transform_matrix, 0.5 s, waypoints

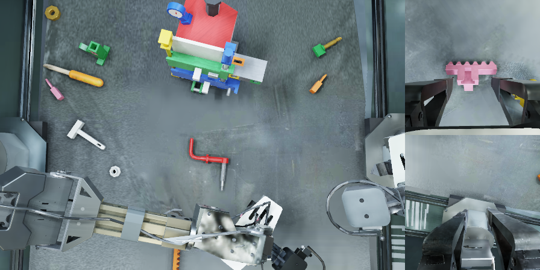R -38 -292 217, 0 0 -100, 97 26 0, 23. L -145 -95 30, -8 -12 -99, -81 59 0, 47. Camera 2 -2 719, 8 1 -100, -1 -100 -1
right matrix: -0.256 0.967 -0.004 -0.038 0.967 0.256 -0.001 -0.292 0.000 -0.004 -1.000 0.217; gripper: 0.023
left matrix: -0.587 -0.806 -0.083 -0.145 -0.797 0.592 -0.118 -0.095 0.144 -0.003 -0.990 0.030; gripper: 0.047

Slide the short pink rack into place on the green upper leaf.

right matrix: -0.256 0.967 -0.002 -0.038 0.967 0.256 0.000 -0.292 0.000 -0.002 -1.000 0.217
left matrix: -0.585 -0.806 -0.091 -0.145 -0.793 0.592 -0.142 -0.099 0.168 -0.011 -0.986 0.035; gripper: 0.048
